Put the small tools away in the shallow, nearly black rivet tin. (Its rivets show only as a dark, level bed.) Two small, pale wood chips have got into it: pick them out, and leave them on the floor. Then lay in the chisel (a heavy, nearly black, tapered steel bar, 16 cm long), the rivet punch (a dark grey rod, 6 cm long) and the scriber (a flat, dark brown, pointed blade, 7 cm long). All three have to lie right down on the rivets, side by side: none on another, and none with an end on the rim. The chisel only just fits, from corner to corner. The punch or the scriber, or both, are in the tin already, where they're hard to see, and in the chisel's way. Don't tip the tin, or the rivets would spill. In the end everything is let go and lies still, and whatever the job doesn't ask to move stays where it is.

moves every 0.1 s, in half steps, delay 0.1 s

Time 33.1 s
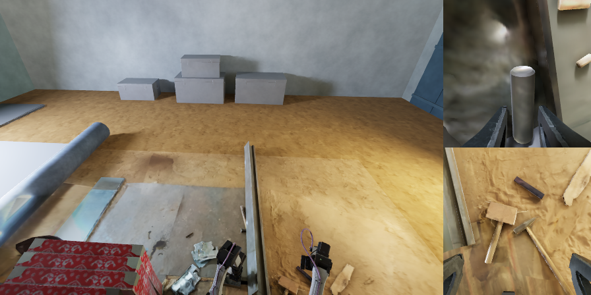C532 R627802417512589543596501471090 L527903455505599516544483588025

L499486498
L497474497
L496464495
L496460493
L491464486
L489466480
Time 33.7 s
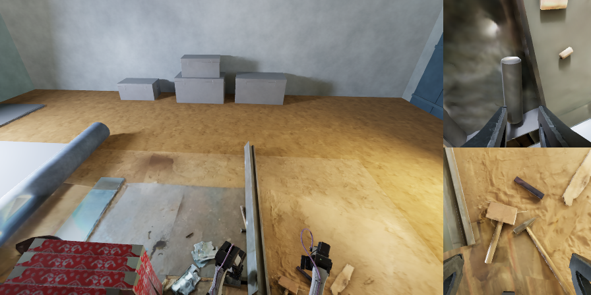C532 R627802417512589543596501471090 L528897456507598518544481588025

L489460480
L491450484
L485438494497502505500
L480428502499506509500
L459430528501514515509
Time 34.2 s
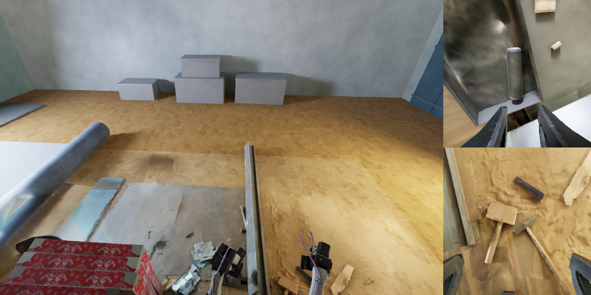C532 R627802417512589543596501471090 L527887454506598518544482588025

L436434549502520518509
L401460571504526526506
L380480584506534530500
L371494593509540533510
L369504602509544535510
